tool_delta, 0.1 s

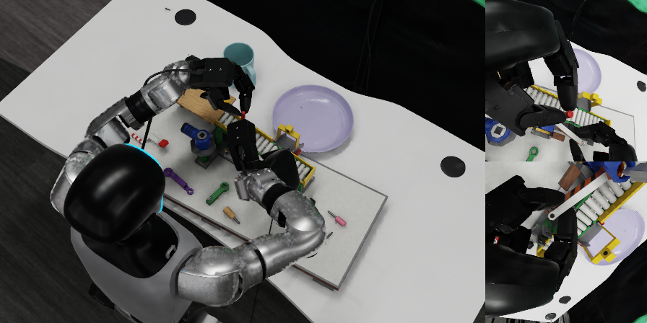R 41 1245 725, -39 75 54, 82 1 57, 7, tips -8 78 128, -6 95 126, -48 45 62. L -2 1147 784, 40 69 -61, -78 -9 -62, 5, tips 6 -84 127, 9 -91 126, -40 -46 63. Camera 1383, 0 86 50, 100 0 0

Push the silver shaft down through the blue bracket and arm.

R500500500500500500493t500500500i500500500 L493499504501500500495i500500500
